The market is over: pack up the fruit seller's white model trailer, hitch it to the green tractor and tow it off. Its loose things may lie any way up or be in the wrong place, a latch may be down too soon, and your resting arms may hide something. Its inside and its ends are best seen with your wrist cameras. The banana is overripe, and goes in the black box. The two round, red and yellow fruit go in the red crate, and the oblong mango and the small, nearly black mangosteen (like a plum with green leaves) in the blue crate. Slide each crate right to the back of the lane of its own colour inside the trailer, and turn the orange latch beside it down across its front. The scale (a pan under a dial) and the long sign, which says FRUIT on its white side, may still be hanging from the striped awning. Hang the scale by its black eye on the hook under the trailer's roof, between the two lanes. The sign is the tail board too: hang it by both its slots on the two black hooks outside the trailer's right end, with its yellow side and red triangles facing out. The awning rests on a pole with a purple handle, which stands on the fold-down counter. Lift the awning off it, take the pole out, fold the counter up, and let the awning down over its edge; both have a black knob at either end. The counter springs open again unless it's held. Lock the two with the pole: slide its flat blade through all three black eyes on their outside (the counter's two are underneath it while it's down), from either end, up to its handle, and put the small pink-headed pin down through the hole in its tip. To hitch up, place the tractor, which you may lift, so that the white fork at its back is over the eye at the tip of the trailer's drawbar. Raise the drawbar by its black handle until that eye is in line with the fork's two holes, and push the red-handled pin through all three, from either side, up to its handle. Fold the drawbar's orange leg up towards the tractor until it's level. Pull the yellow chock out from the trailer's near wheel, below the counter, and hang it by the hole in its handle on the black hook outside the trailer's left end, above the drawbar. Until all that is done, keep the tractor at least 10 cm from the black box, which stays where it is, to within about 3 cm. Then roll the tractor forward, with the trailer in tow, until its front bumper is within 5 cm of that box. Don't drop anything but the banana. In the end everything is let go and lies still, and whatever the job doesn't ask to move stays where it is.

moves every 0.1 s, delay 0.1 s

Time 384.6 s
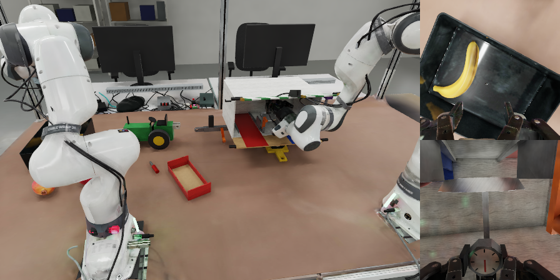C533 R579617531474481595404501473043e648526432 L320637512499600501561501421059e392534422

R498504500
R499504499
R499504498
R499504498
R499504498
R499504498
R499504498
R499504498
R499504498
R500504498
R500503498
R500502499
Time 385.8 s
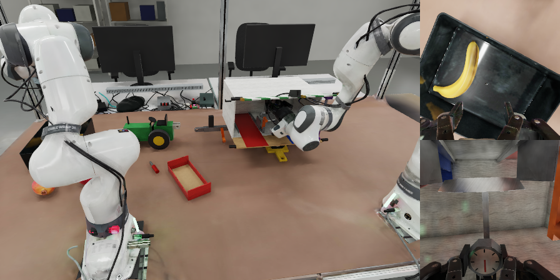C533 R579618531473482595404502473043e647526432 L320637512499600501561501421059e392534422

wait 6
R499502499
R499504500
R499506500
R498508501
R498505501
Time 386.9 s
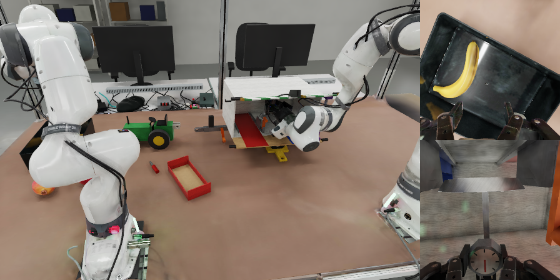C533 R579620531473483595404502473043e647527433 L320637512499600501561501421059e392534422

R498503501
hold
R499498501
R499498500
R499498500
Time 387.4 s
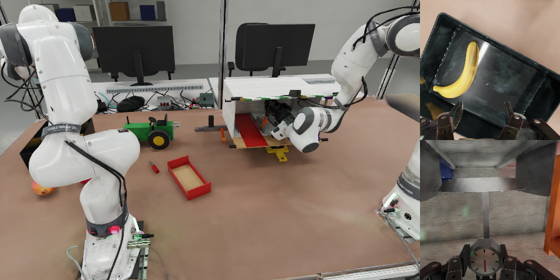C533 R578621532473483595404502473043e646527433 L320637512499600501561501421059e392534422

R500498500501501501520
R500498500501501501520
R500498500501501500520
R500499500501501500514
hold
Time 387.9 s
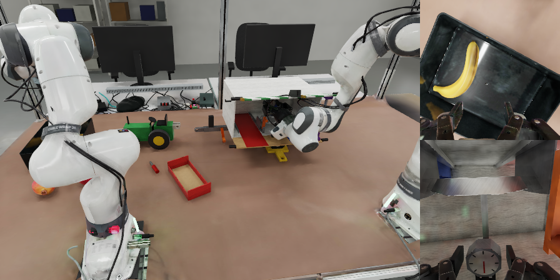C533 R578620532473483595404501473063e646527433 L320637512499600501561501421059e392534422

hold
hold
hold
hold
hold
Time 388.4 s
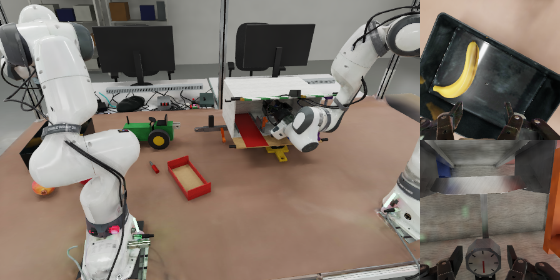C533 R578620532473483595404501473063e646528433 L320637512499600501561501421059e392534422

hold
hold
hold
hold
hold
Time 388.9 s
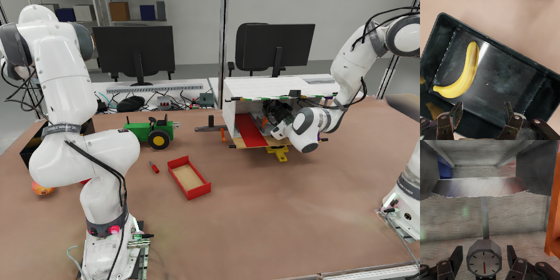C533 R578621532473482595404501473063e646528433 L320637512499600501561501421059e392534422

hold
hold
hold
hold
hold
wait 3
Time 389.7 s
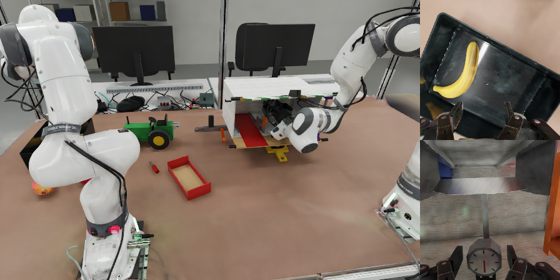C533 R578621532474482595404501474063e645528433 L320637512499600501561501421059e392534422

R504498488
R507497476
R511497462
R515496452
R521493442
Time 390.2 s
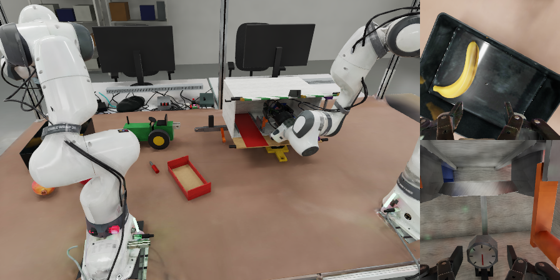C533 R579622524475482595403502475063e645527431 L320637512499600501561501421059e392534422

R525490435
R525488438
R523487444
R513490456497497501500
R503493466496497501500
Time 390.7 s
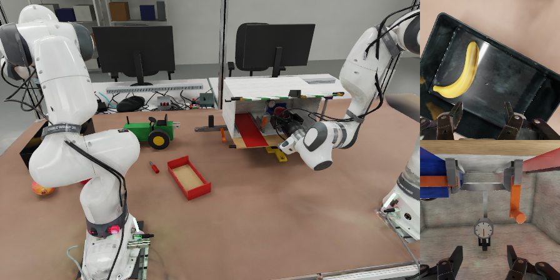C533 R584623503475483595403504475063e646524424 L320637512499600501561501421059e392534422

R487500469492497500500
R473508468488496498500
R457516462483495495500
R446519458481495493500
R440520456480495493500
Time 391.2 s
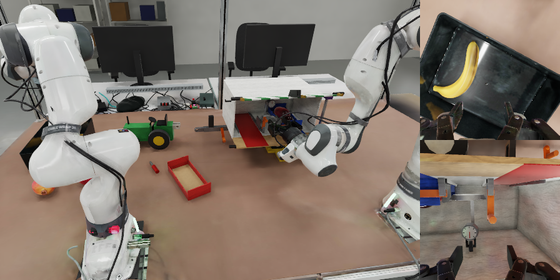C533 R573629490471498596404504471063e646523419 L320637512499600501561501421059e392534422

R438522455479495493500
R437525455479495492494
R437528456479495492494
R435532457479495492493
R434537458479495492500
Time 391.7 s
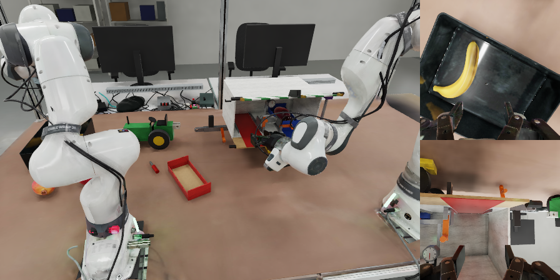C533 R550637472466526591407505464057e643524417 L320637512499600501561501421059e392534422

R433539458479495492500
R432540458479495491500
R431540458479495491500
R430539458479495492500
R431538459480495492500
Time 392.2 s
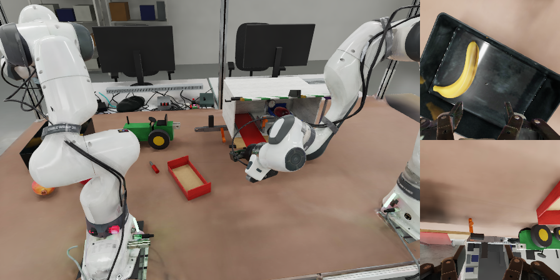C533 R526649454466552578410505457055e633532420 L320637512499600501561501421059e392534422

R432537460480495493500
R439533465482496494495
R444530469484496495495
R454524477487497496495
R462519483490497497500
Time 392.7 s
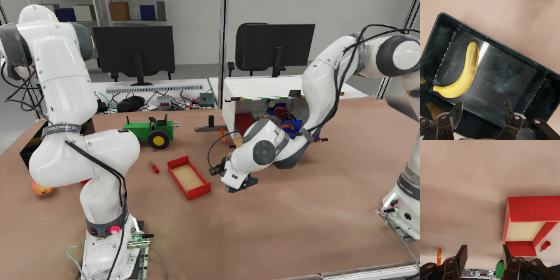C533 R507660440468571563412503453050e623544423 L320637512499600501561501421059e392534422

R474511492493498499500
R483506497496498500500
R489502501
R493500502
R494499502
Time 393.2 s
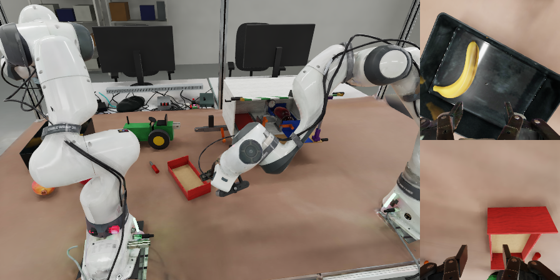C533 R502663437469574560412502452050e619550424 L320637512499600501561501421059e392534422

R494499502
R494499502
R494499502
R494499502
R494499502
R495500503
R497501503
R499502503
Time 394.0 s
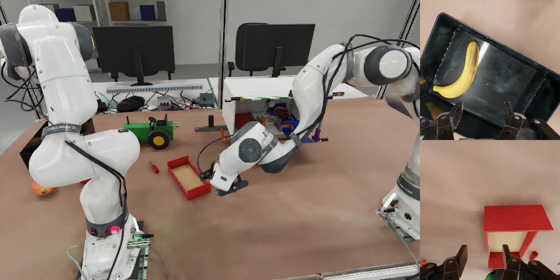C533 R500663437468574559413501451050e619550425 L320637512499600501561501421059e392534422

R500502503
hold
hold
hold
hold
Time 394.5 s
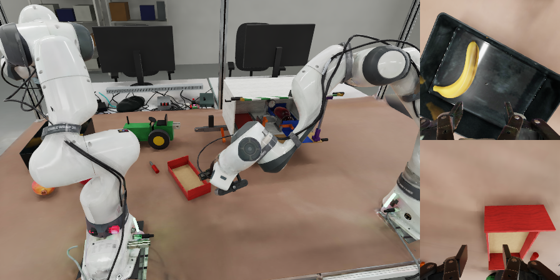C533 R500664438468575558413501451050e618551425 L320637512499600501561501421059e392534422

hold
R497507505
R494514510501501500500
R491521515
R488525517
R486526518
R484525518
R484521516503498502500
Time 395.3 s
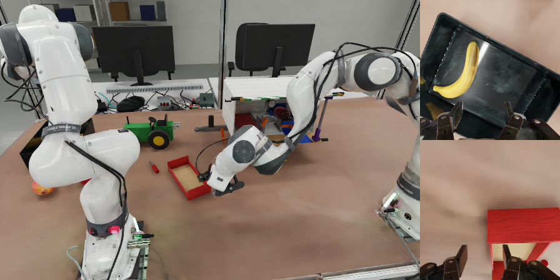C533 R499672444471576558412502453050e616556427 L320637512499600501561501421059e392534422

R484518515503498502500
R487511509503498502500
R490504505503498502500
R492499501503498502500
R493496500503498502500
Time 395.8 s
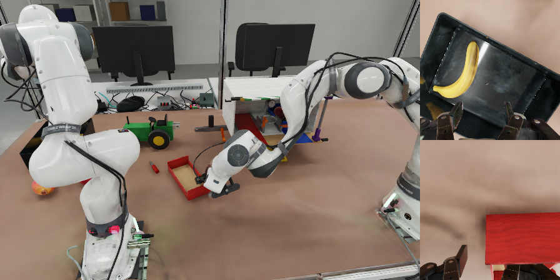C533 R496678448470576558412501453050e613562429 L320637512499600501561501421059e392534422

R494496500503498502500
R495496500503498501500
R496497500503498501500
R496497500503499501500
R496497500503499501500
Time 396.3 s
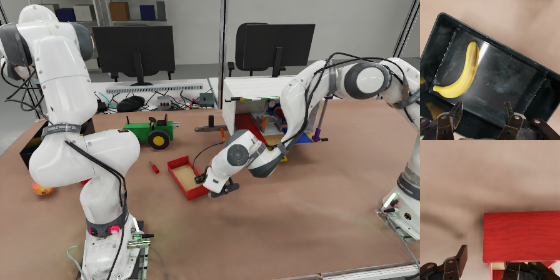C533 R496677448470576558412501453050e613562429 L320637512499600501561501421059e392534422

R496498500503499501500
R496498500503499501500
R497498500503499501500
R497498500503499501500
R497498500503499501500
R497498500503499501500
R497498500503499501500
R497498500503499501500
R498499501
R499499502
R500500502
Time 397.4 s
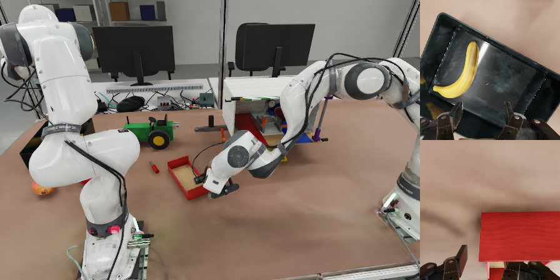C533 R495677447469575559413502451050e613562428 L320637512499600501561501421059e392534422

R501500502
hold
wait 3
R501499501500501501460
R501499500500501501460
R501499500500501501460
